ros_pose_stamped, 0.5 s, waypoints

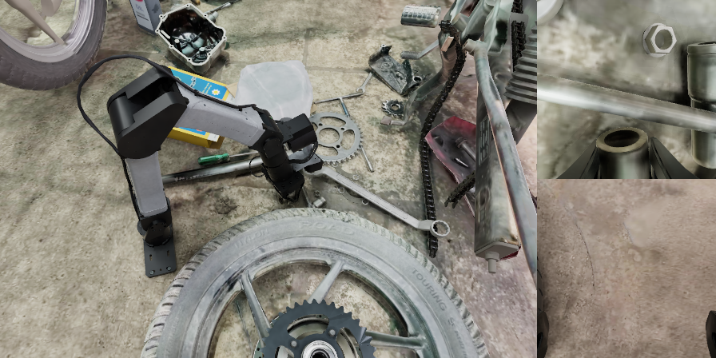R 273 -449 309, 49 -2 -87, -3 -100 1, 98. L 340 423 21, 26 -18 -95, 28 -93 25, 30. Camera 184 6 779, 12 53 -84, 97 -24 -1
right_pose: {position: {x: 0.2732, y: -0.4494, z: 0.3086}, orientation: {x: 0.967, y: -0.011, z: 0.256, w: 0.007}}
right_gripper: {position: 0.0981}
left_pose: {position: {x: 0.3403, y: 0.4229, z: 0.0206}, orientation: {x: 0.975, y: 0.157, z: 0.116, w: 0.110}}
left_gripper: {position: 0.0304}

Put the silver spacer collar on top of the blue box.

right_pose: {position: {x: 0.2733, y: -0.4494, z: 0.3088}, orientation: {x: 0.966, y: -0.011, z: 0.256, w: 0.007}}
right_gripper: {position: 0.0982}
left_pose: {position: {x: 0.3106, y: 0.4636, z: 0.0942}, orientation: {x: 0.953, y: 0.257, z: 0.132, w: 0.092}}
left_gripper: {position: 0.0000}
